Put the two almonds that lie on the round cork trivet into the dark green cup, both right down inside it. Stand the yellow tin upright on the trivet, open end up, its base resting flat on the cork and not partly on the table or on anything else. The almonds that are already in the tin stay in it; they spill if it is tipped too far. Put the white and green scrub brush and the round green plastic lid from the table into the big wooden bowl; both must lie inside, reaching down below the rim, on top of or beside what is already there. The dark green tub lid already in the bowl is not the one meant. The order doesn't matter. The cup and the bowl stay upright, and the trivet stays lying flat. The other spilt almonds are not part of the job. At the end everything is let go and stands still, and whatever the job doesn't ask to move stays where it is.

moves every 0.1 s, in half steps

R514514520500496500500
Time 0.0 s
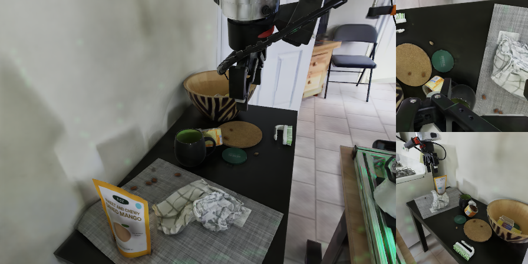C533 R524554364510598519455521413089e633459337

R527530540498492499500
R539542560498480499500
R545548573497470501500
R550546577497458501500
R552542576497452503500
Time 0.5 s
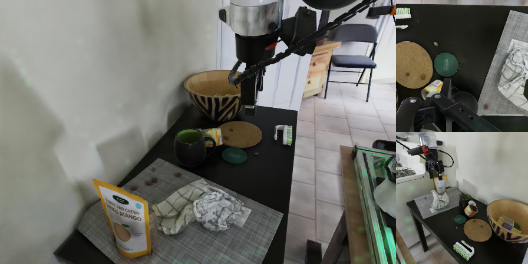C533 R530563373511598516467519407089e635459339

R555540575497448503500
R554538572497446503500
R555540570497446503500
R553540568497446503500
R551540567497446503500
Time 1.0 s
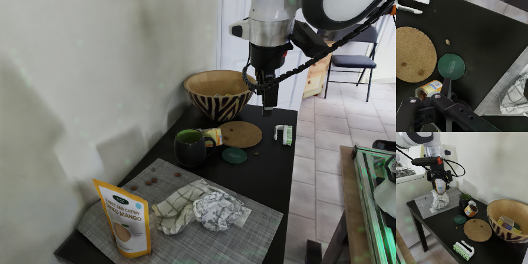C533 R540572387507599514497515401089e639460340

R551540567497446503500
R549540568497446503500
R549542568497446503500
R549542568495446502500
R547542567495446502500
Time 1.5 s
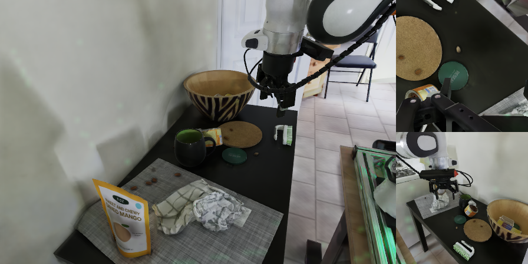C533 R549580399504599511529510405089e641460344

R546544569495446502500
R544548570495446502500
R543552572496446500500
R543552572497446501500
R542554574497446501500
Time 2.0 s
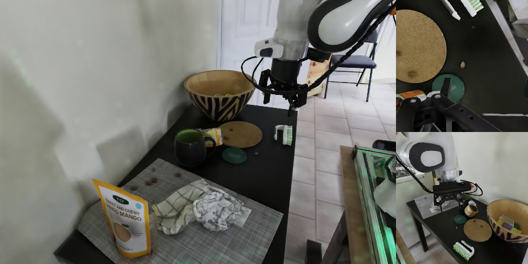C533 R558589411501600507558505418089e639460349

R542554574496446500500
R542554574496446499500
R540554573496446499500
R534554573496446499500
R531554576496448499500
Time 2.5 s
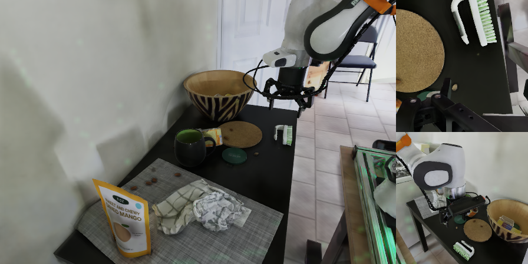C533 R567598421500600503579502439089e634459356

R529556575496448499500
R528556577496450499500
R518542560501464498500
R515540557501472498500
R511538549503478499500
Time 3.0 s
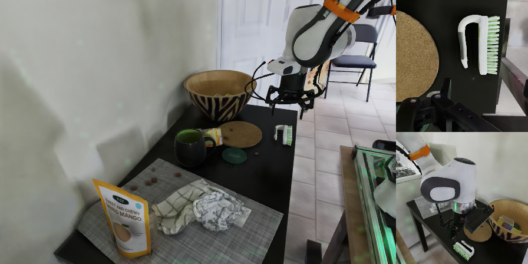C533 R573608431500600499592499462089e620460364

R510536547502480501500
R511530543503484499500
R507528537503490499500
R502526529504494500500
R499524525504494501500
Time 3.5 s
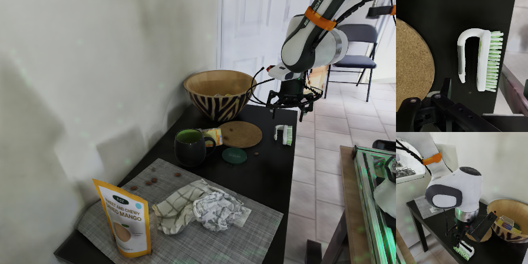C533 R575613435501600498595499468089e610462367

R497522520504496501500
R495520518
R495518518
R497518518
R497512518
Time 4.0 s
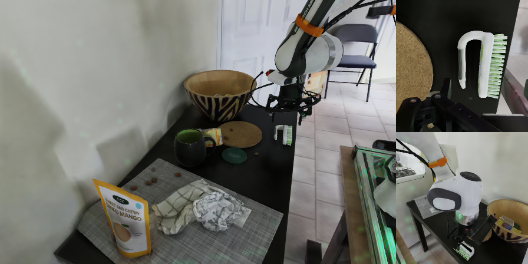C533 R575617436501600498595498468089e604463368

R499506519
R497502518
R495498518
R496498516
R496498516
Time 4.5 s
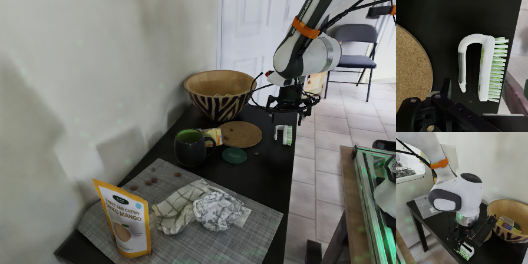C533 R575618437501600499595499469089e603464369

R498498512
R499498508
hold
hold
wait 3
R503518499
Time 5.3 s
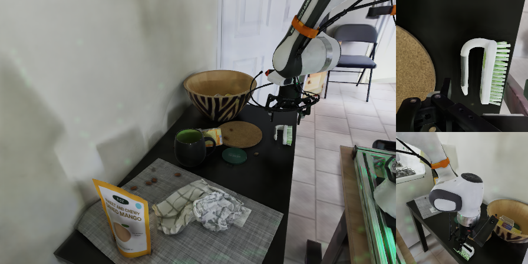C533 R575618438500600500595500469089e602465370

R503534499
R504552500
R508564501
R507564505
R504558506e468532550
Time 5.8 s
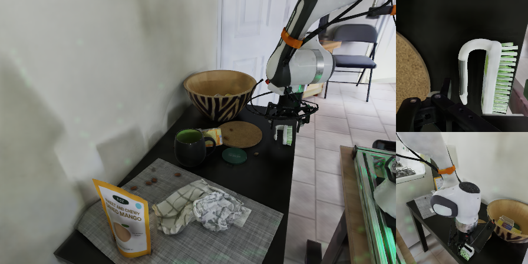C533 R576625437499600500595501469089e595468373

R502544507e487524546
R499530508
R501514509
R499502508
R498498506501496498460
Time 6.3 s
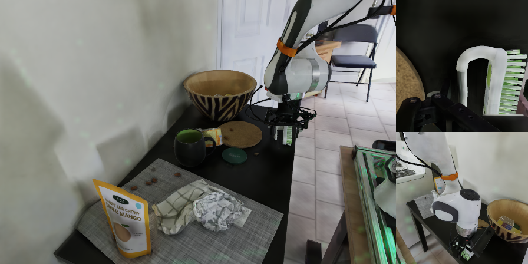C533 R576632438500600500595500468088e593472380

R497496503501496498460
R497496501501496498460e520496510
R500496500501496498460e524494511
R500496500500500500460
R503496497500504500460
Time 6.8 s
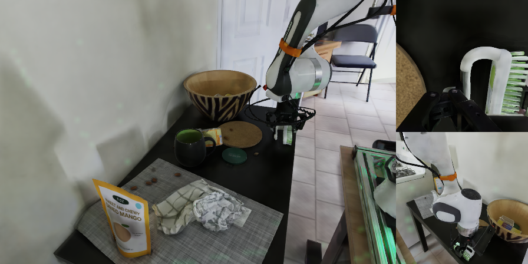C533 R576632439501600500596499471062e595471380

R505466487498504499460
R506438479498502499460
R500396483
R493364485
R478344500495508502490
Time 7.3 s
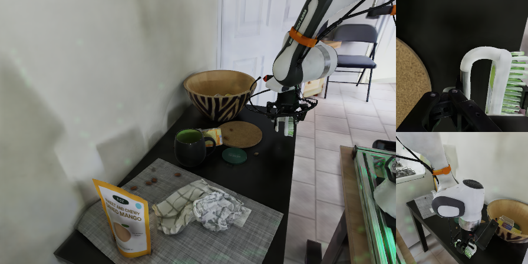C533 R576623440503600501596497471062e600467376

R468336516494512504490
R463358529497526501490
R462380539498538499490
R461412547500548496490
R461436551499552491490
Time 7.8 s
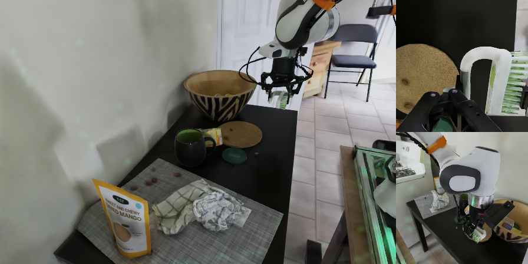C533 R569597448501600502588500452062e615461366

R459448557499552491490
R455456562499552491490
R452462569500552489490
R449468572500552489490
R444474575498552489490
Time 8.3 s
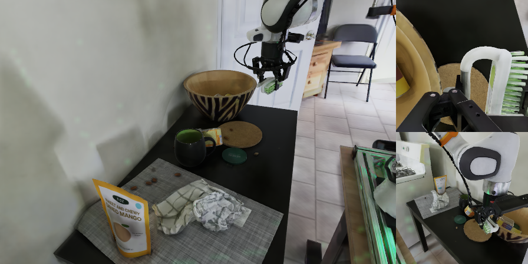C533 R562588460505600503567499426062e610462368

R441480576497552490490
R436486576497554492490
R435492576497554492490
R434498577497554492490e422552564
R433502579497554492490e420558568
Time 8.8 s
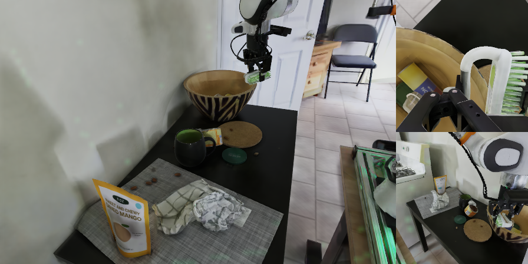C533 R553585473509600503539499408062e599468376

R433508579497554492490
R434512582497554492490
R433520579497554492490
R431528579497554492490
R432538577496554494490
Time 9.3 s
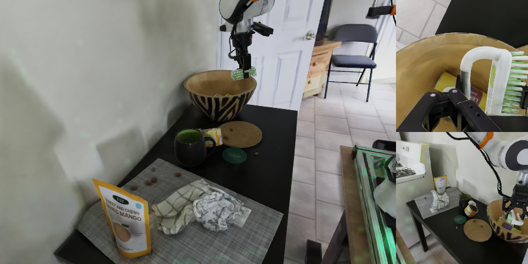C533 R543586487513599500505499400062e587479386

R434544577496554494490
R440556573497552492490
R445562567497550492490
R454550547498536495490
R461550534497526497490
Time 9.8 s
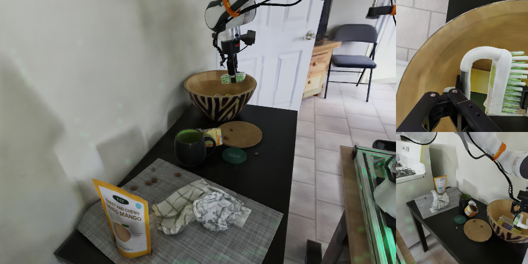C533 R536596498515599496475500403062e578494397

R468544522497520497490
R473540515497518497490
R477534510496514499490
R479530505496508499490
R483526500496506500490
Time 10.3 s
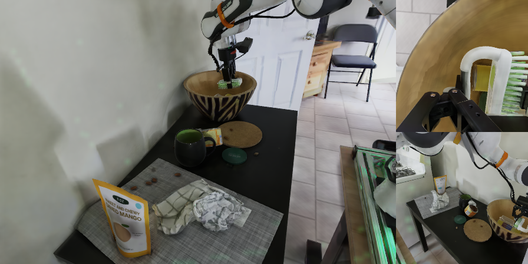C533 R534603501516599496467502406062e576502401

R484522498
R484520496
R484520496
R484520496
R484518496
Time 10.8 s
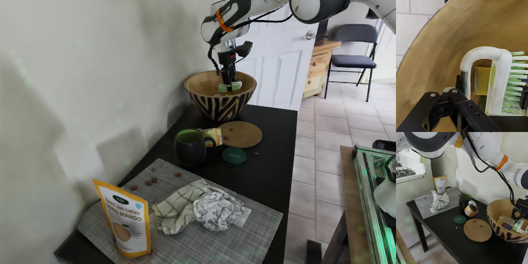C533 R534607501517598495465501406062e575504402

R482512497
R481508499
R481504499
R481504499
R484504498
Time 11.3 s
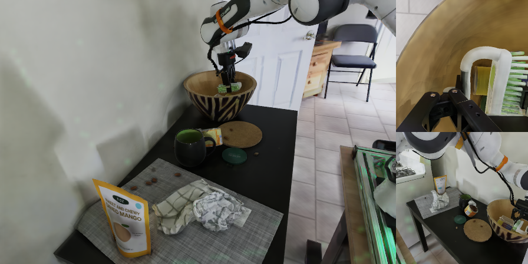C533 R533608501516599494465500406062e575505403

R485504499
R493502497
R497500497
R501498496
R503498497
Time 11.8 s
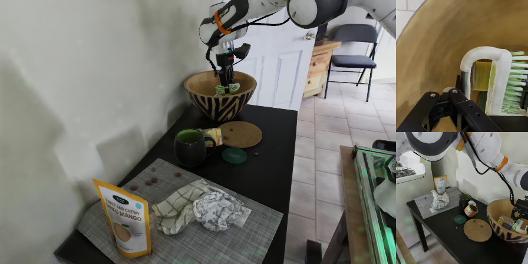C533 R532609501515599494465500406062e574507403

R503496497
R503498499
hold
hold
hold
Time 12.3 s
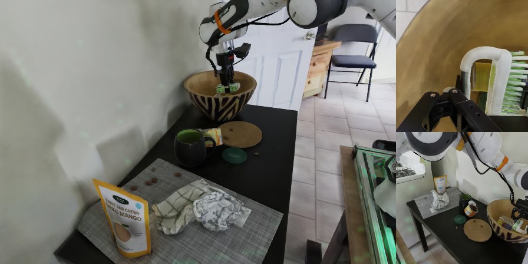C533 R532608501516599494465499406062e574507403

R501500498501500498514
R501500498501500498514
R501500498501500498514
R501500498500500500508
R503472497
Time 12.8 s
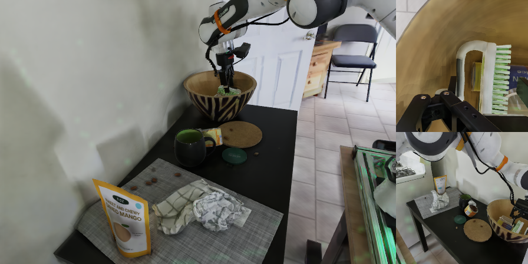C533 R532608501516598494465500406076e574506402

R505444493
R504424472504504501500
R503414448507508505500
R500420421510520508500
R504434401513530511500
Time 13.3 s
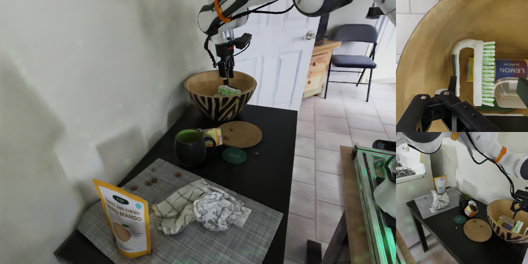C533 R530597498515599497460503409076e575498397

R507448391516536515460
R512460385516538515460
R515468382516538515460
R517472382516538515469
R517476382518538515478
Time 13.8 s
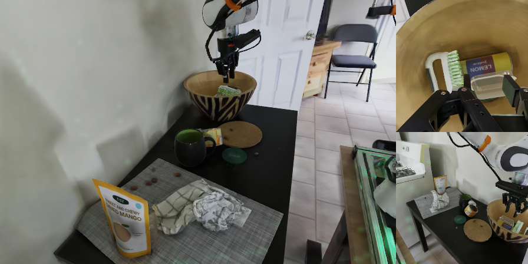C533 R529589483508600504438508422041e579482382

R515478384518538515487
R513482381518538515500
R512486380517538517500
R509492381517538517500
R507498381517536517500
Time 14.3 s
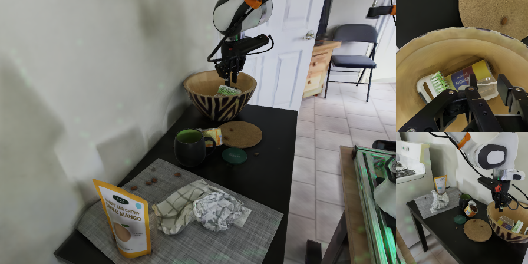C533 R528587466503599513418510443032e587471370

R506508383517536517500
R506516383519536518500
R504532388518534520500
R502544394517534522500
R501560413516534521500
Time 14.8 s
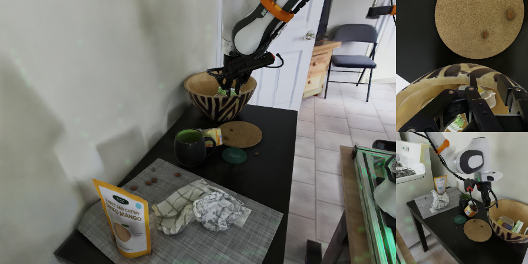C533 R528592450501597525406510468032e594466363

R501572430516534521500
R499582452516534519500
R497588473517534517500e441526497
R498570484513522511500e449524500
R496568494510514508500
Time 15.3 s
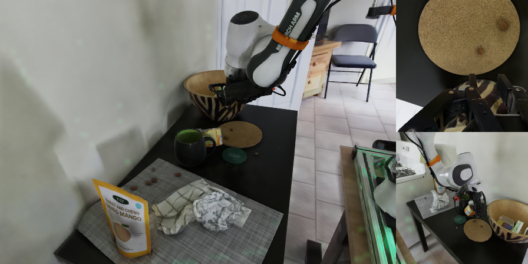C533 R529605445500594534400503491032e588468361

R494562500508508507500
R491558501505506508500
R492548499504502506500
R490542498
R487536499
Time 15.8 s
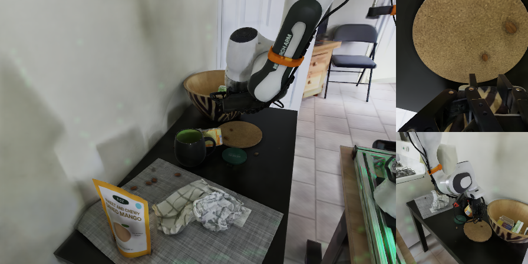C533 R530613447501593538400503496032e580473362

R485532499500496506500
R485530499500496506500
R486528497498496506500
R485528494498496506500
R485528494498496506500
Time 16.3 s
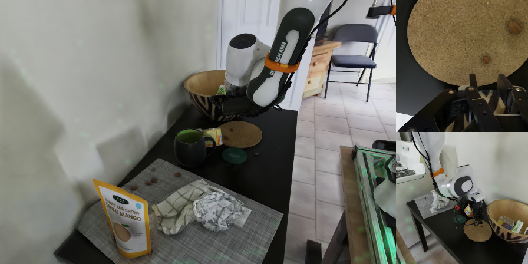C533 R529616449501592538400502497032e577475363

R486524492498496506500
R486518491499496504500
R485514488499494504500
R486510486498494506500
R486508486498494506500
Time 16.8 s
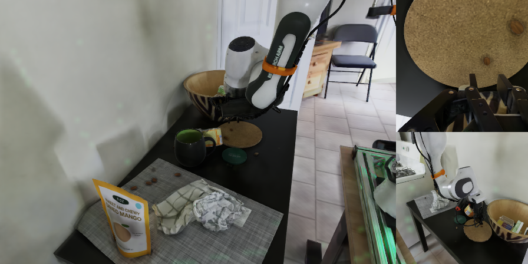C533 R529618449501592538400502497032e575477364

R487508484498494506500
R492508486499496504500
R497506490
R503504493
R504502495
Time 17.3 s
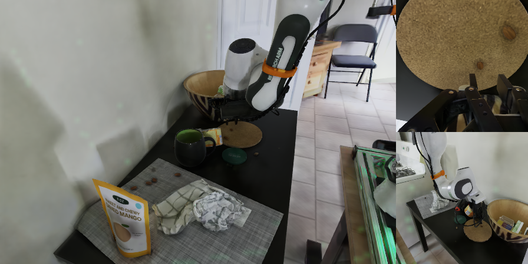C533 R527619448498592538400500496032e575477365

R504500495
R503498497
R501498498
R501496498
R501496498
R501496498
R501496498
R501496498
R501496498
R501496498
R501496498
R500514504
R503534510
R502548516
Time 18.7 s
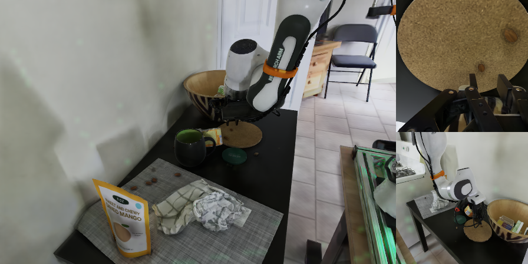C533 R528620448498593537400500495032e574478365

R501558524
R499554525
R494546526
R490534522
R487528518
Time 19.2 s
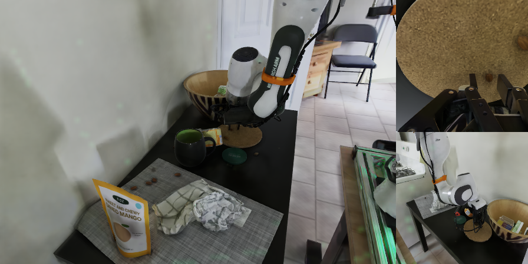C533 R529626449498593537400500495032e572481368

R487524517
R487524517
R490522515
R490522515
R492520516
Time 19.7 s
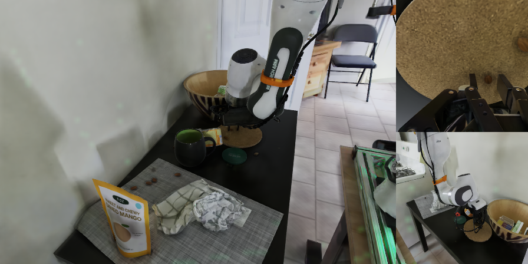C533 R529627449498593537400500495032e571482368

R490520515
R490520515
R490520515
R492516514502500501468
R494512510500500500468
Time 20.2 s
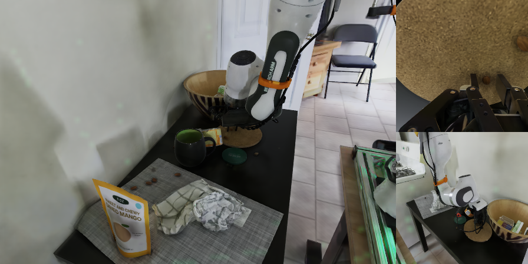C533 R528628451497593538400499495025e569483369

R500508504500500500471
R504508500499500497480
R504508495499500497489
R502506494499500497490
R510478478498498495491
R518452464498496493491
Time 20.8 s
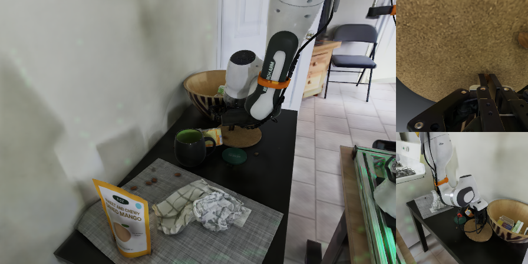C533 R527628452497592538400499495010e570483369

R504420439494500493491
R488392418491504495491
R469384407484508498491
R461390406477510500490
R461406412473514503491
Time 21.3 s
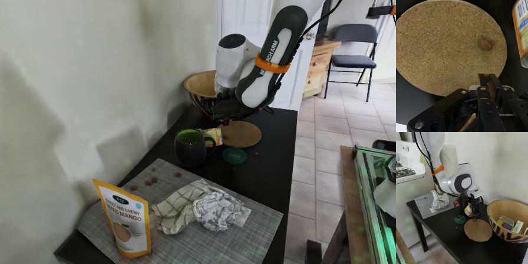C533 R520615441500594533400501496010e577475363

R460418420476512501491
R459428429478510502491
R457436432478510500491
R455440433478508500491
R452442435478508500490
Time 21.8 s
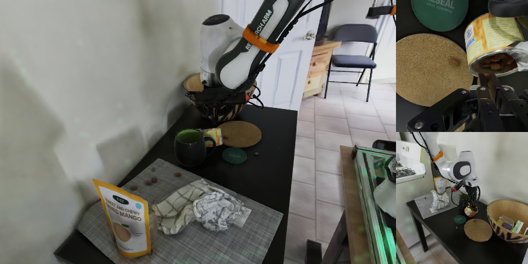C533 R508606429499598521400499503010e583471361

R450444434479508498491
R450446436479508498491
R450448436479508498491
R452452436479508498491
R468462454484506498491
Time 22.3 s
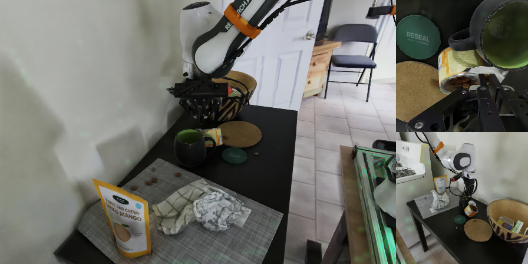C533 R496599417498600509400498507010e582471360

R473470460486506497491
R477478465488506498491
R478482468489506496491
R480484473489506496491
R485492477491504495491
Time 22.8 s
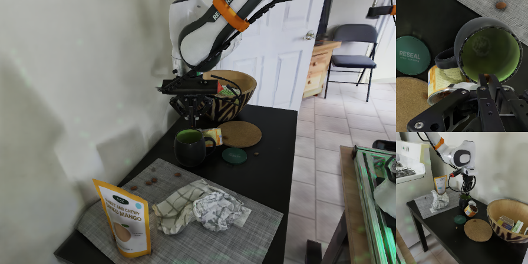C533 R490597411498600503401498510010e581472359

R491498484495504496491
R494502487495504496491
R498502489495504496491
R498500489497504497491
R498500489
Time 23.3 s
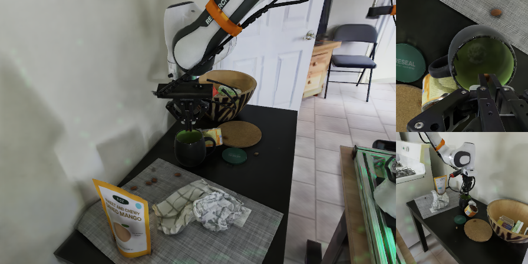C533 R488600409499600501401498510010e578474359

R498496489
R501492492
R502490494
R503486497
R505486498
R505486498
R506486496
R508486497
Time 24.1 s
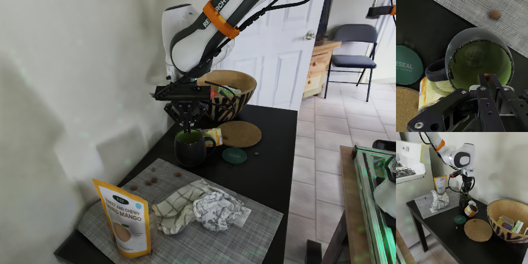C533 R487601408499600501401499510010e577474359

R508488497
R508488497
R507490498
R507492498
R505494498
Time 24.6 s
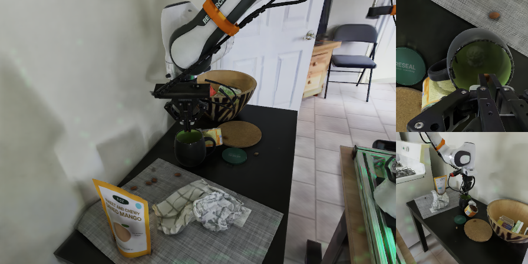C533 R487599408500600500401500512010e577474359

R505498498
R505500498
R505502498
R505504498
R504502500
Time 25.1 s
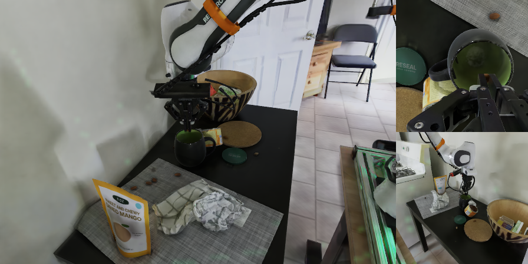C533 R487599407500600500401500512010e578474359

hold
hold
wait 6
R497524497
R497546490
R495566492
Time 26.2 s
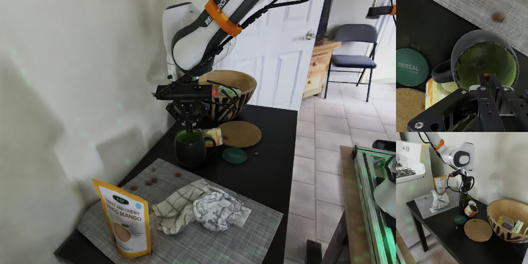C533 R489601407500600501401500511010e577474359

R491582495
R488584498
R485578501
R482556502
R482536502
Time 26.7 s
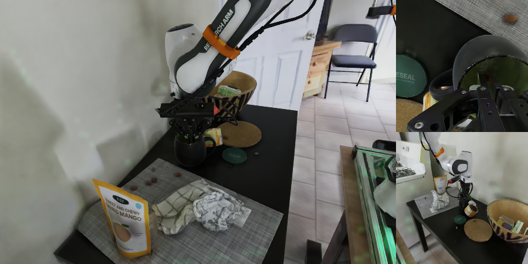C533 R490612406502600502401501511010e573477359

R480522501496502505491
R480514501496502505491
R480512501496502505514
R480512501496500505508
R483512504497500503507
